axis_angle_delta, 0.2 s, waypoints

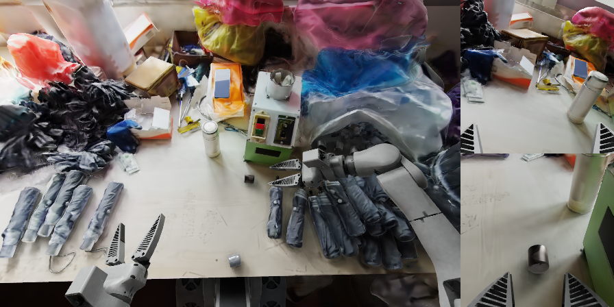R 536 -154 91, 15 75 -65, 98 -20 -1, 54. L 355 251 205, 93 -2 -36, 12 -93 34, 119. Camera 242 16 798, 48 -2 -88, -2 -100 1

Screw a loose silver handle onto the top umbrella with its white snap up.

right position: 0.4 1.3 -0.5; rotation: 0.32 -0.55 0.77 0.7; gripper: 5.3
left gripper: 11.9
